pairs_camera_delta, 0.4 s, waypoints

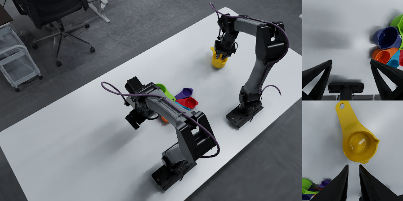R 366 -230 1310, -7 50 86, 99 14 1, 23. L -39 78 1068, -10 42 90, 73 -59 36, 89. Camera 1059, 1 -55 -84

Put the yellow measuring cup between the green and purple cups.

R: position x=+51 y=-18 z=+11 rotation rx=-4.1 ry=+8.2 rz=+10.7 grip=+1 | L: position x=+0 y=+0 z=+0 rotation rx=+0.1 ry=+0.0 rz=+0.1 grip=+1
